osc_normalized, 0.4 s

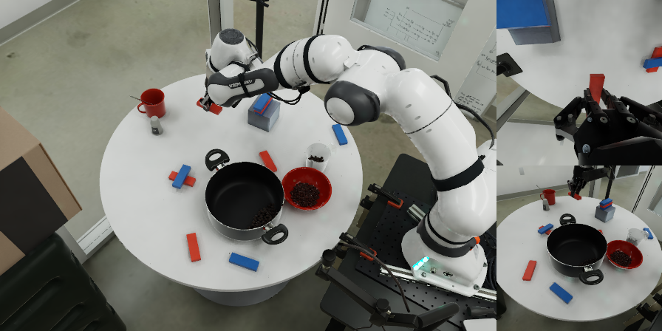R 814 -113 144, 29 0 -96, -3 100 -1, 29. Camera 170 679 1243, 30 -48 -82, -85 -53 1

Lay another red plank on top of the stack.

[-0.104, -0.116, 0.051, -0.005, -0.001, 0.456, 0.99]
